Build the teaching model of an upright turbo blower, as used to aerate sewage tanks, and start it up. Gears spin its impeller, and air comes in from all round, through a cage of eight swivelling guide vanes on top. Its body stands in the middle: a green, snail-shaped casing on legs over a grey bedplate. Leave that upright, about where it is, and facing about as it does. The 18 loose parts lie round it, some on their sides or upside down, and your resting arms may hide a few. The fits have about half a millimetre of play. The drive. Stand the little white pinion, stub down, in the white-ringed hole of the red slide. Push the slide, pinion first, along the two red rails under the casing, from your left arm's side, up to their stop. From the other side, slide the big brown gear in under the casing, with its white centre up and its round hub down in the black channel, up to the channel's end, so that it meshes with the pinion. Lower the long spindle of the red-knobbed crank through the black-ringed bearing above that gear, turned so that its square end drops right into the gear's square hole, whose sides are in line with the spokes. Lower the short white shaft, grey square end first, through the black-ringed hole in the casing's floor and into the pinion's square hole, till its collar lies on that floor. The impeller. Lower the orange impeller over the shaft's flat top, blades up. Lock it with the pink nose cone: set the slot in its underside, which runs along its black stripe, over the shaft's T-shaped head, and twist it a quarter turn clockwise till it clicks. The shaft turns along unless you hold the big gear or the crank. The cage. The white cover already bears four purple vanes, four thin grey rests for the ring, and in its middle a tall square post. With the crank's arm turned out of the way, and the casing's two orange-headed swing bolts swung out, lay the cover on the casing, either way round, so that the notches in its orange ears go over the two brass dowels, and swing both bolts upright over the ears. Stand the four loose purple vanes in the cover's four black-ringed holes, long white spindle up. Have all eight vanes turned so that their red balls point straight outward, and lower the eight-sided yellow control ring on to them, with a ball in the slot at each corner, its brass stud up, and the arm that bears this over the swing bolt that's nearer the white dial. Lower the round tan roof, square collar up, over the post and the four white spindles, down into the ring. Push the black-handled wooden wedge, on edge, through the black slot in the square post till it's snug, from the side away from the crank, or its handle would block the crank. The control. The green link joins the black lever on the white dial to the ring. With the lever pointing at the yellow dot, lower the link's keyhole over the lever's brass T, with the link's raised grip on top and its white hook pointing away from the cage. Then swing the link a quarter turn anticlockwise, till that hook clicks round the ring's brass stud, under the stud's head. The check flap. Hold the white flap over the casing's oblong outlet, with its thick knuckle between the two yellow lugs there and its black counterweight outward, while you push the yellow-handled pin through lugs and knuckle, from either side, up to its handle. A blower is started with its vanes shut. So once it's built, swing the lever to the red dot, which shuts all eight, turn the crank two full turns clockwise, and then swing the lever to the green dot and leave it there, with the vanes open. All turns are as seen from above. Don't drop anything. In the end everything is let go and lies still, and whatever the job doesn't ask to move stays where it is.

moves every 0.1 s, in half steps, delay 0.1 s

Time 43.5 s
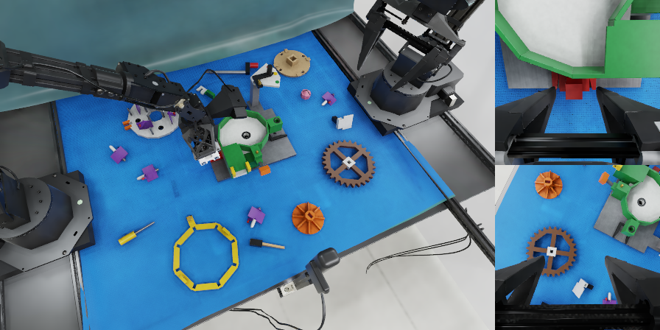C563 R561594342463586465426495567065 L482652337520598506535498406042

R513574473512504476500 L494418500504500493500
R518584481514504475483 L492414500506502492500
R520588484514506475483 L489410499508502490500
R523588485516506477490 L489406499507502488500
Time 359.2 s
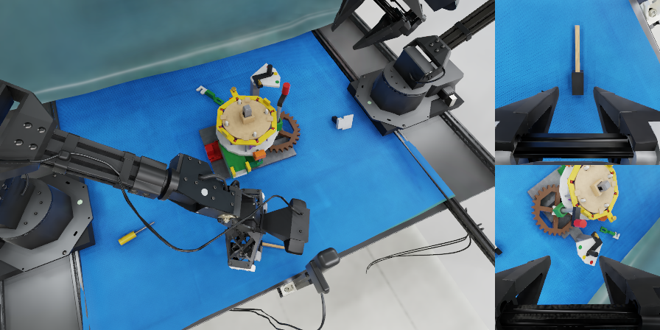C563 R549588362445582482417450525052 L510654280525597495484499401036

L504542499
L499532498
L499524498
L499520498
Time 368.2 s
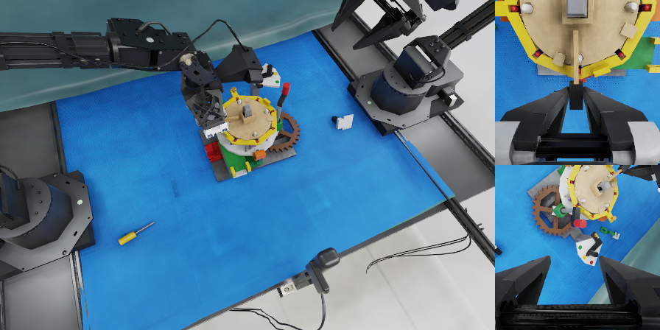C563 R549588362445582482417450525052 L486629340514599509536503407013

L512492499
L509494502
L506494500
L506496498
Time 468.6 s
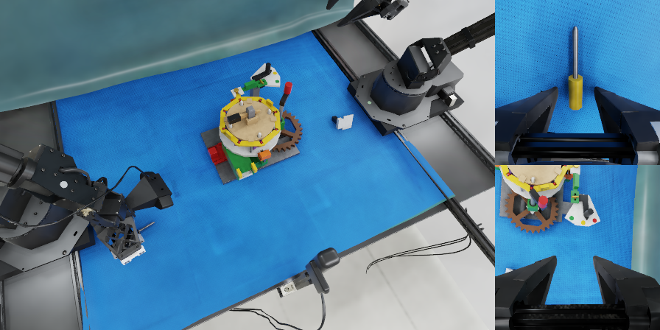C563 R546588381443582496456473585039 L439660282494600492560497420037

L500500500501502502463
L498500501501502502463
L500500500500502500476
L502500501500500500489
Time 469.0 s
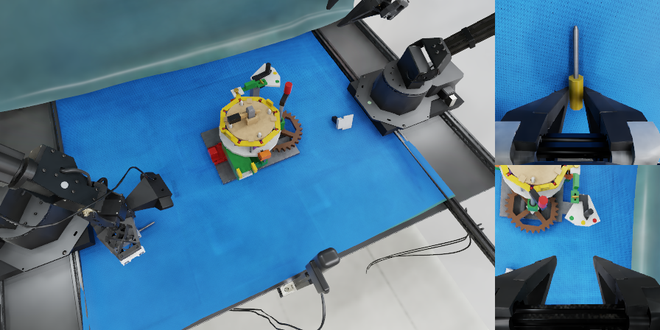C563 R546588381443582496456473585039 L438661282494599492559497420012

L502500499500500500489
L502500499500500500489
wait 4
L500488500
L502474501
L504464501
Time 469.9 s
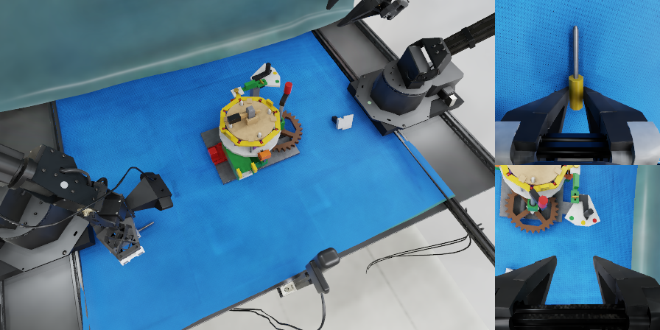C563 R546588381443582496456473585039 L438660282493599492559498419012

L506462500
L506474500
L506486500
L509492502
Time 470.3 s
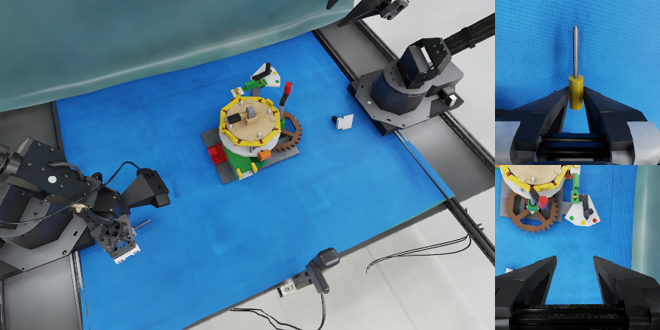C563 R546588381443582496456473585039 L437655282492599492558498419012

L508494500
L506496500
L504498501
hold
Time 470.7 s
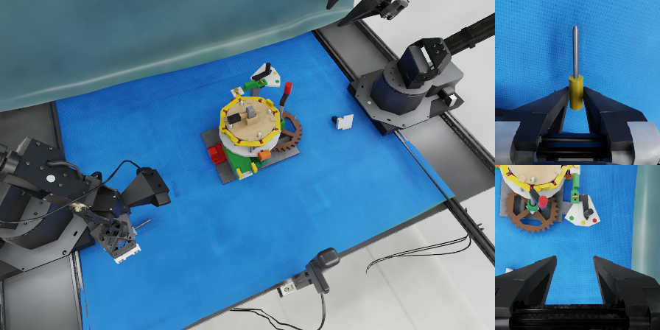C563 R546588381443582496456473585039 L438655282493599492559498419012

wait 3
R492488488491502496500 L504486515508508506490
R488476472480506489500 L510470528517516510490
R472480460470508481500 L517468545527522513490
R462490450465510477500 L521470554531526516490
R453500449464510475500 L525476560534528518490
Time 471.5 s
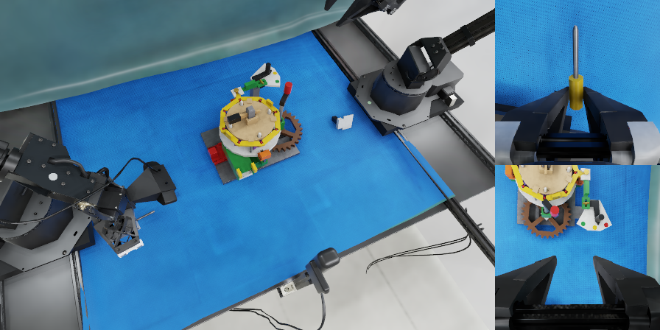C563 R543586376449585488457487589039 L440650288488599504551509415012

R450504447464512475500 L528478563536526517490
R448508448464512475495 L534476563538526517490
R448510448463512473495 L536476565540524516490
R448514448463512473492 L540474564542522516490
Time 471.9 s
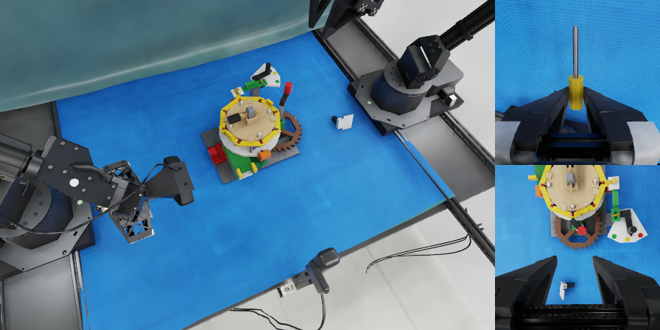C563 R534588367462588472463513592036 L445646298481594527536532412012

R446516448463514473494 L545470564541522514490
R444520449465514472492 L550466561542522511490
R445520451466516474494 L554464560542522511490
R445524451467516472492 L557462557544522509490
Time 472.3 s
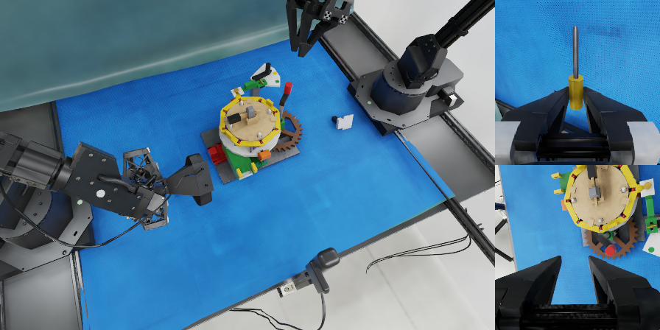C563 R525593358476587456476538589027 L453641309478583551522555419012

R445526451468514474494 L560460554544520509490
R464512466477508484500 L541474534530514504490
R468516465479510483500 L541472530530512504490
R462520459476512480500 L551466534534514503490
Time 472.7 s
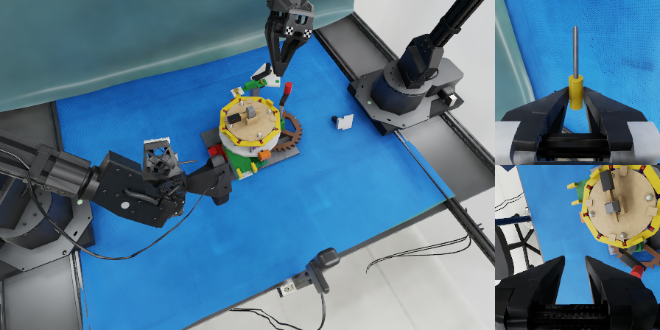C563 R516600351485582444490555583021 L462636318480569569511572431012

R470516465481510484500 L542470526528512503490
R473522462482508488500 L542470524527512501490
R472528452482508488500 L546468523529512500490
R472532450482508486500 L548466522531512500490
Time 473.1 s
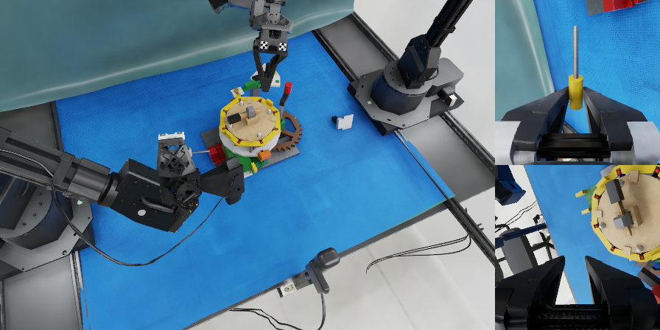C563 R511606345490577437504564577021 L469632323484557581505582443012

R484514465488504493500 L558462521535514501490
R494496485 L567456523539516500490
R498484494 L550466515531512498490
R501482496 L553464512532514497490
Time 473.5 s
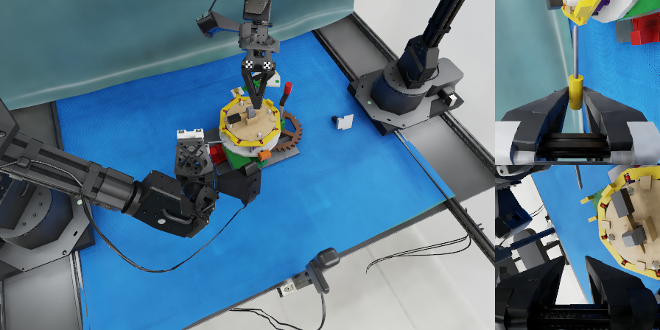C563 R508612340493574433510568573021 L478627327490540591500592460012

R503482497 L561458512536516496490
R503482497 L548464510528512496490
R501484498 L547466506528512495490
R501484498 L549466505529512494490
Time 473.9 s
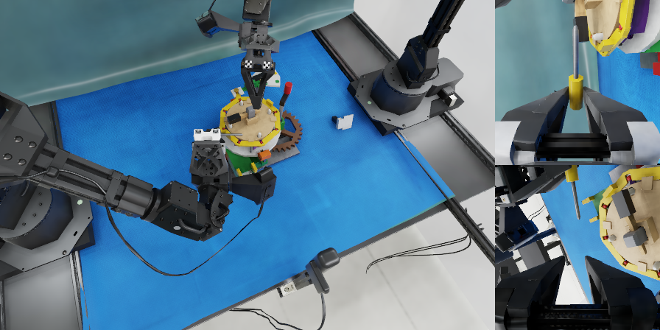C563 R508611340493573432510568573021 L486623330496524597498597476012

R504488499 L549466505529512494490
R502490499 L534474501519508495490
R502494499 L526478505517508495490
L525480508515508494490
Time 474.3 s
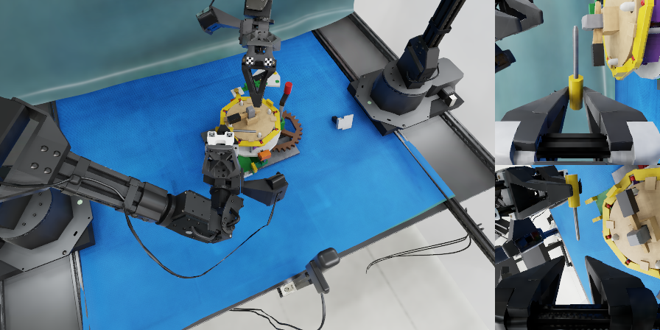C563 R508610340492573432509568572021 L493620330502511599497599489012

L525480508515506494490
L520480511513504494490
L518482512513504494490
L515482510511504495490
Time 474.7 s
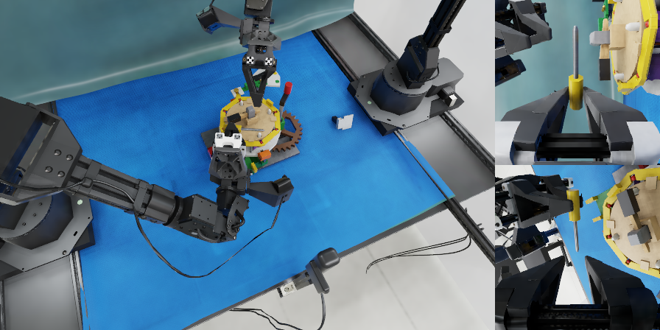C563 R508609340492573432509569572021 L497618331506504600498600496012

L515482510511504495490
L515480508511504493490
L508484508509502493490
L504486507507500494490
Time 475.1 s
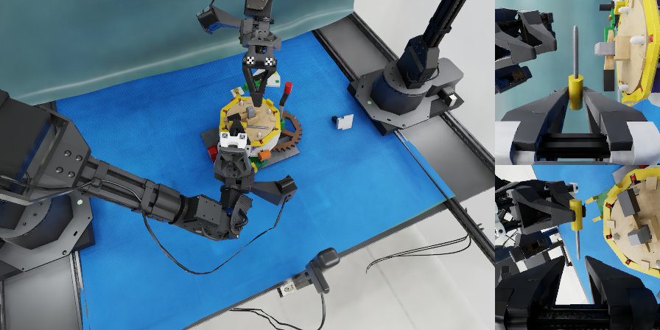C563 R508609340492573432509569572021 L500618332509499600498600501012

L501486504503498495490
L501486502
L499486502
L497488503
